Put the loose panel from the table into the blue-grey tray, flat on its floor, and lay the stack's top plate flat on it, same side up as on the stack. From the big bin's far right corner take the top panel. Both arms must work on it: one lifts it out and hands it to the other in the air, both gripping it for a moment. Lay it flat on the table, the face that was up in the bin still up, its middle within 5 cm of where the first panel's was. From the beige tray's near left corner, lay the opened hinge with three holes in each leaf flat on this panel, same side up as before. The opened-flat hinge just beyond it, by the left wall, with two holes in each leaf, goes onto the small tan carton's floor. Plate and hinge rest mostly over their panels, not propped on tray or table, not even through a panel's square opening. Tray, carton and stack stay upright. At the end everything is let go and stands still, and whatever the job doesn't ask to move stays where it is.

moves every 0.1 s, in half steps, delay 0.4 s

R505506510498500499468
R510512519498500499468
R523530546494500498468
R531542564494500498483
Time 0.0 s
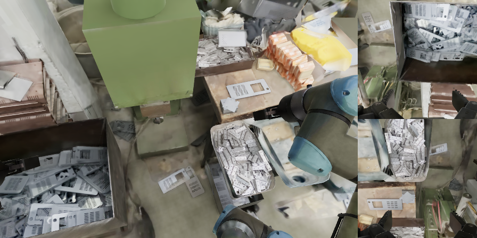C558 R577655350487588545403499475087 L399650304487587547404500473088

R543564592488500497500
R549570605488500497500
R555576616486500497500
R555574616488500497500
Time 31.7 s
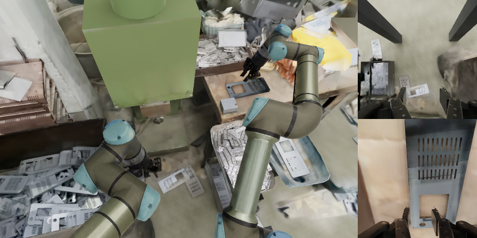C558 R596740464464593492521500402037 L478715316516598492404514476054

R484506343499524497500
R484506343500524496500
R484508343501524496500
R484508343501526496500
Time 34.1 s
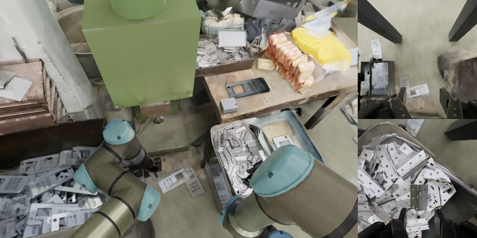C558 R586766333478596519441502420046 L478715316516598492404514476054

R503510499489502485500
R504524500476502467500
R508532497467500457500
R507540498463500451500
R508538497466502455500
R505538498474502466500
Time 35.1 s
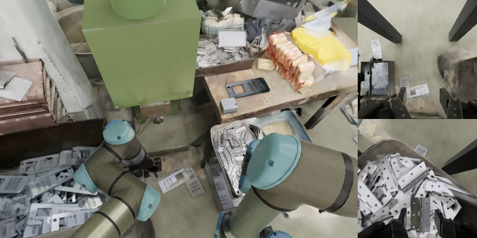C558 R587774333513599494440502420046 L478715316516598492404514476054

R500504500
hold
hold
hold
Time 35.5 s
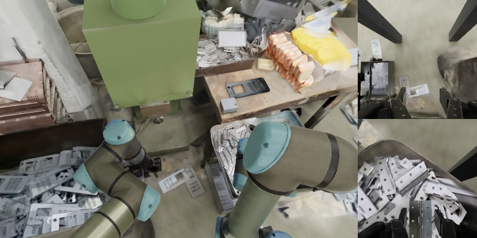C558 R588779332520597488440502420046 L478715316516598492404514476054

R498502499
hold
R500502500
R500502500
R500504500
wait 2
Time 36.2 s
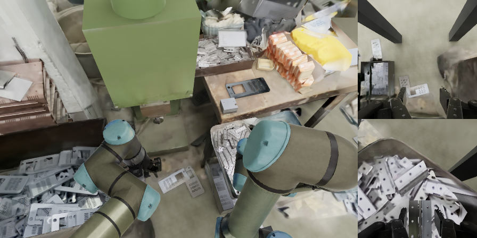C558 R588779332520597488440502420046 L478715316516598492404514476054

hold
hold
hold
hold
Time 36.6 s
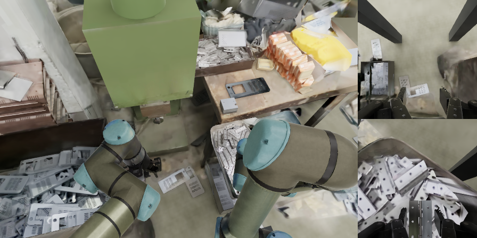C558 R588779332520597488440502420046 L478715316516598492404514476054

R500498500
R500498500500500500460
R500498500500500500460
R500500500500500500460
R500500500500500500466
R500500500500500500466
R500500500500500500466
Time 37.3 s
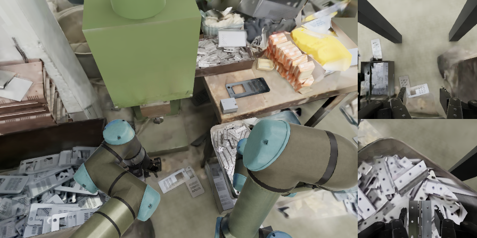C558 R588779332520597488440502420040 L478715316516598492404514476054

R500486500
R500472500
R502436507502502501490
R501412513
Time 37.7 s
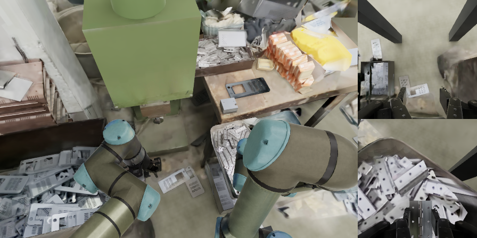C558 R588779332520597488440502420035 L478715316516598492404514476054

R505380536502510501490
R507368552500516500490
R514366580502522501490
R516376592502522501490
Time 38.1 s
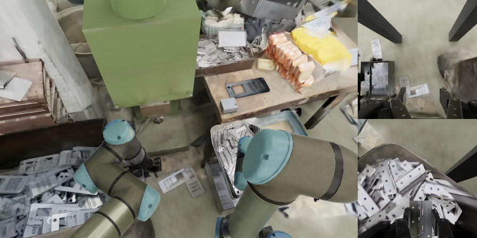C558 R588773332519597487440502420035 L478715316516598492404514476054

R522400614501522503490
R524416625501522503490
R529448640501522503490
R531466645501522503490
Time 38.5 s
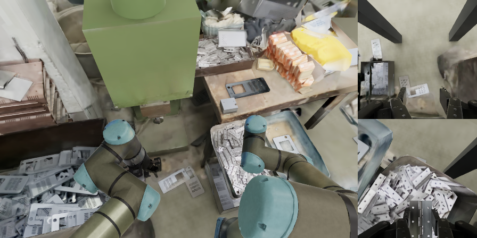C558 R589750343518597486432502427035 L478715316516598492404514476054

R532490648499522502490
R532496648499520502490
R533502651499520502490
R533500652501518503490
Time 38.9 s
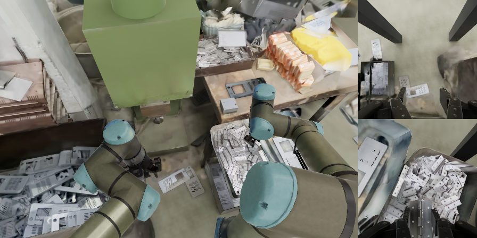C558 R594736366514598485423502437035 L478715316516598492404514476054

R533502651501520503490
R533502651501518503490
R533502651499520502490
R533502651499518502490
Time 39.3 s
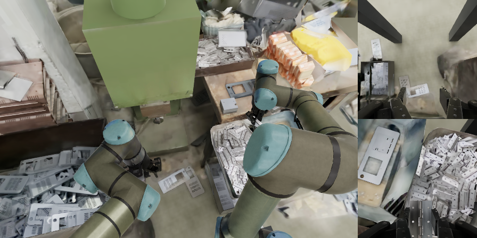C558 R599734393511598483415500447035 L478715316516598492404514476054

R533504651499520502490
R533504651501520503490
R531508641501518503490
R530514632502516501490
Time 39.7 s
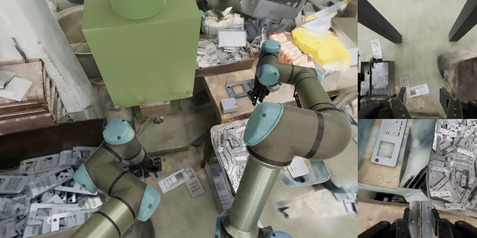C558 R605734421507598483409499458035 L478715316516598492404514476054

R523540599500512500490
R518560576500510500490
R509572538499506502490
R505564521
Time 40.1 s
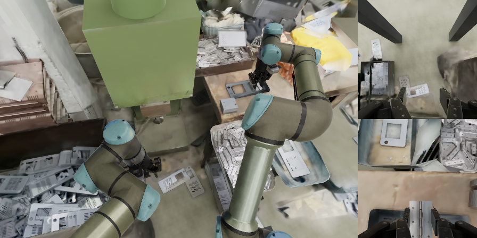C558 R611735447504598483405498469035 L478715316516598492404514476054

R503554503
R502548501
R501536498
R501532498
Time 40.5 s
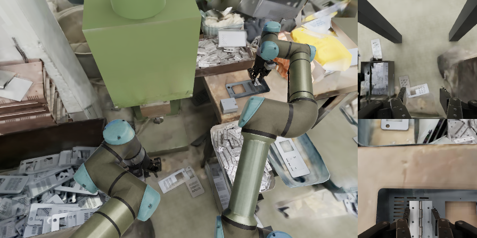C558 R614744460503598483403498474035 L478715316516598492404514476054

R501518498
R502510501
R501504498
hold
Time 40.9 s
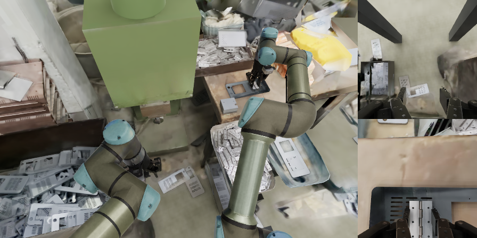C558 R614752460503598483403498474035 L478715316516598492404514476054

hold
hold
hold
R502500501498500499514
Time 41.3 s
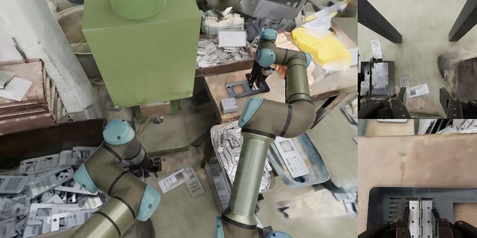C558 R614754460503598483403498474035 L478715316516598492404514476054

R502500501498500499511
R502500501500500500511
R499502497500500500507
R500486500
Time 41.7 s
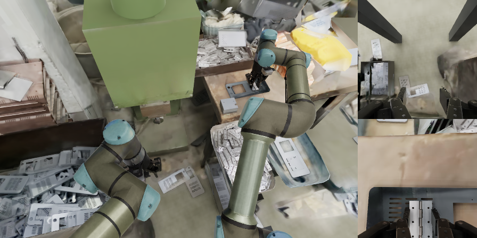C558 R614754460503598483403498474035 L478715316516598492404514476054

R502472501
R499440497
R498414495
R490394477504504500500
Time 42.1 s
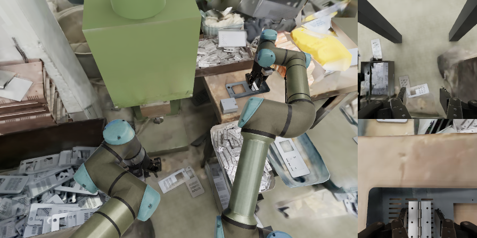C558 R614754460503598482403498474046 L478715316516598492404514476054

R482402459509508499500
R466430418514514497500
R457450397519516497500
R448482370520520497500
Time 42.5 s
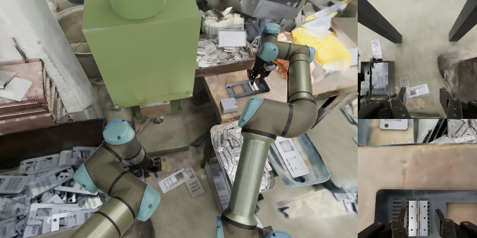C558 R614743459503598482403498474046 L478715316516598492404514476054

R445490367520520497500
R444500362520522497500
R444500364521520495500
R444500362523522496500
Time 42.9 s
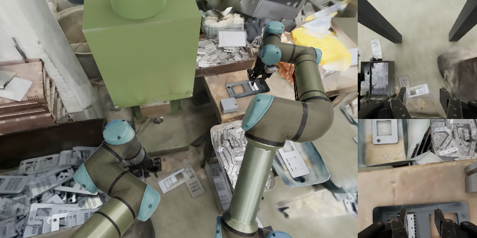C558 R607732444503599490402501483046 L478715316516598492404514476054

R443500362523520496500
R444500362522522498500
R444502362520520497500
R444506362520522497500
